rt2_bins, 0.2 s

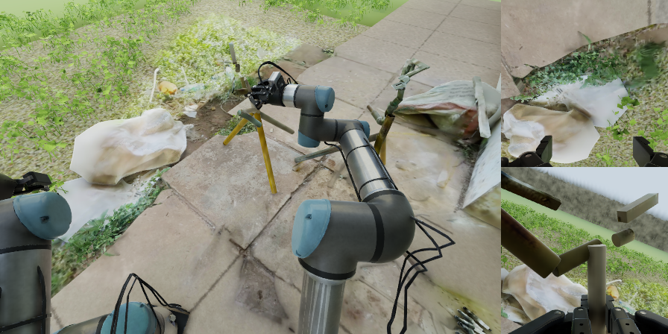R 769 166 457, 37 89 -27, 90 -27 35, 19. L 191 615 445, 36 38 -85, -74 67 -1, 88. Camera 4 -19 945, 63 15 -76, 23 -97 0

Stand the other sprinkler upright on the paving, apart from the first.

0 135 122 127 132 132 128 254 128 128 128 128 128 128 0
